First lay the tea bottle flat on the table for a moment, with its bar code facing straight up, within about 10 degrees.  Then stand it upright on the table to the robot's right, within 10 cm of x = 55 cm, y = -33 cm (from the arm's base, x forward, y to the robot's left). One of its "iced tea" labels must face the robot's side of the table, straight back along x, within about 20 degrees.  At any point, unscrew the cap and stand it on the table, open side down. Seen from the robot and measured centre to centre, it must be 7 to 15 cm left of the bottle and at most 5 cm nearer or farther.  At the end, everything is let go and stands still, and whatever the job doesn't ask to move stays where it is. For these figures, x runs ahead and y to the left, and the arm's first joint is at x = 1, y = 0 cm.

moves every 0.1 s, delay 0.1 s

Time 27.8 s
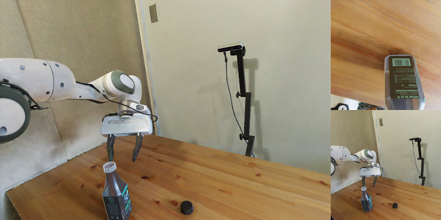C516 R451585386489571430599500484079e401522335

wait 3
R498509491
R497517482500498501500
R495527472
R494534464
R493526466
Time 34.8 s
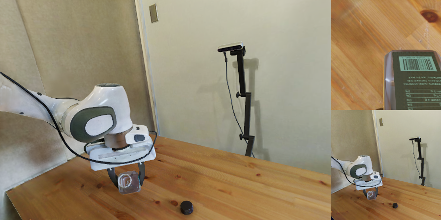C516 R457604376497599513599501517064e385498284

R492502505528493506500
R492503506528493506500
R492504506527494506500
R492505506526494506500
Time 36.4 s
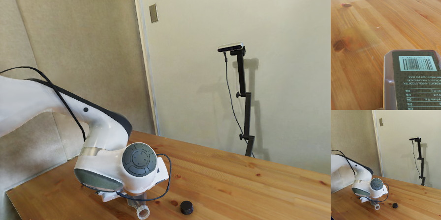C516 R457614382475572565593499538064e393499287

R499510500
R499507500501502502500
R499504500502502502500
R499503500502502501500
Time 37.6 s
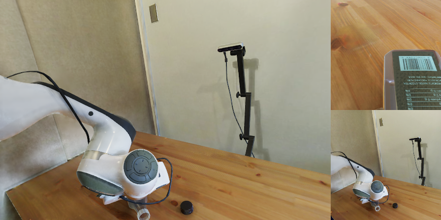C516 R458616382475571566593500536064e393499290

R498501498
R498501498
R498501498500500500515
R498501498500500500516
R499500499500500499509
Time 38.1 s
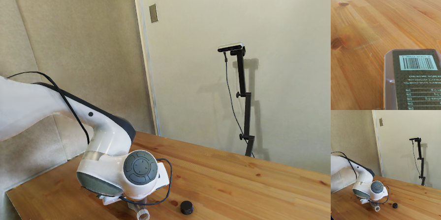C516 R457617382474571566593501536074e393499290

R501497501
R503496502
R502496502
R501496502
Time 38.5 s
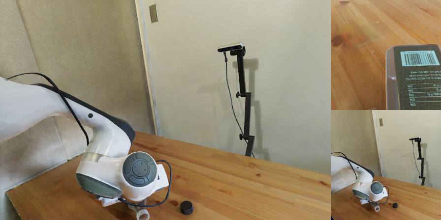C516 R457617382474571565594501535079e393499290

R501495502
R500495502
R500496501
R500497501
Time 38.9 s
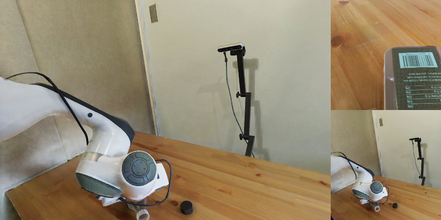C516 R457617382475571566594500535079e393499289

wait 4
R500501499
R500502498
R500502498
R500502498
R500501498
R500501498
R500501499
R500501499
R500501499500500501494
R500501499500500501494
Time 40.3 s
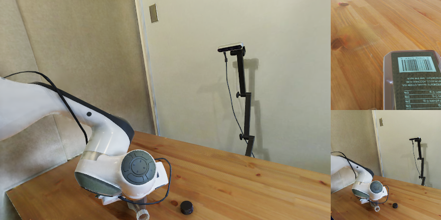C516 R457616382475571566593499535078e393499289

R500501499500500501488
R499501500500499501488
R499501500500499501488
R499501500500499501488
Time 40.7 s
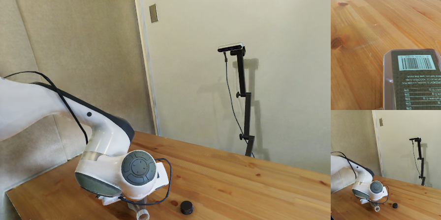C516 R457616382475571566594500535065e393499289

R499501500500499501488
R499501500500499500494
R500501500500500500494
R501489500498500499494
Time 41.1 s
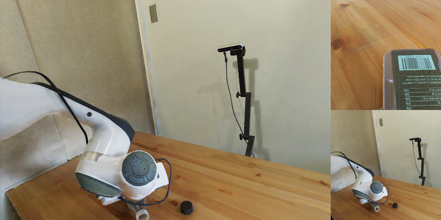C516 R457616382475570566593500535064e393499289

R501476500496500499504
R504462499494500498500
R507449500493500496500
R515446497491499494500
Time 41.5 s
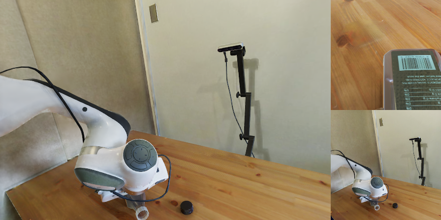C516 R457613380473576560592502538064e392499286

R520449493489498492500
R526460488486496492500
R531471485484495491500
R535482484482494490500
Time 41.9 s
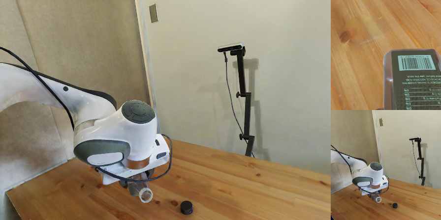C516 R462601376478586547591500543064e390498279

R537489485481493490500
R539494486480493489500
R542497487479493488500
R543498488479492487500
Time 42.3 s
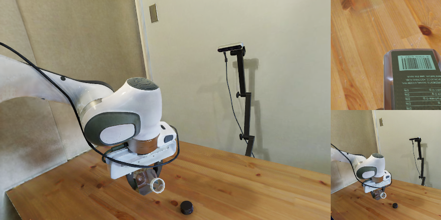C516 R471597368484595528586500550064e390498282

R543497489479492487500
R543496489479492486500
R543495489480493486500
R543494489481493485500
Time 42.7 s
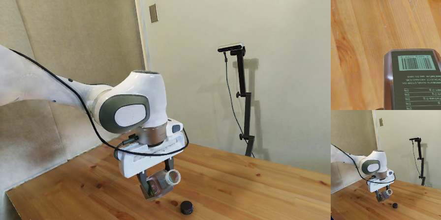C516 R483597361496600505581500559064e392499289

R542493489482492485500
R542493488482492484500
R541492489483492484500
R541492489483492483500
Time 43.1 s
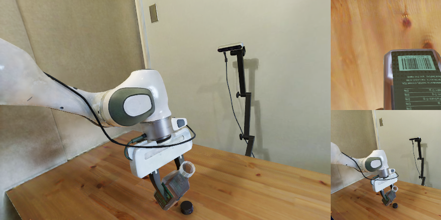C516 R494597354512598485575501566064e394500294

R541493491484492483500
R542493492485491482500
R543494493486491481500
R542496494488490481500
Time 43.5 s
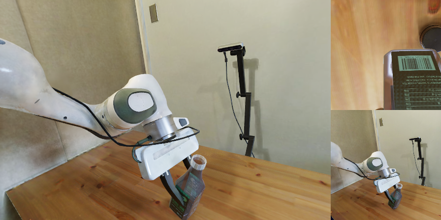C516 R505595346530590467569503572064e395501297

R539499495489490481500
R533508496491491483500
R528515497493492486500
R519523501496494490500
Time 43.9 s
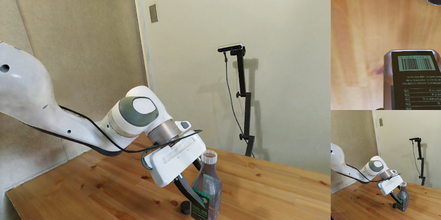C516 R516594341549577458563503578064e396502300

R514525505499495493500
R510524507500496495500
R507517509501497496500
R505514510502497497500
